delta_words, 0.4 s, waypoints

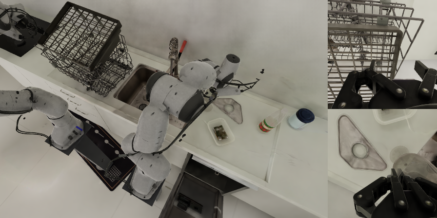R 345 971 675, 3 100 6, -100 3 -6, 10. L -765 732 982, 22 87 44, -88 -2 47, 89. Camera 1370, 0 86 51, 100 0 0

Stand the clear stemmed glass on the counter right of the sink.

R right 1 down 14 near 3 tipaway 0 close 10
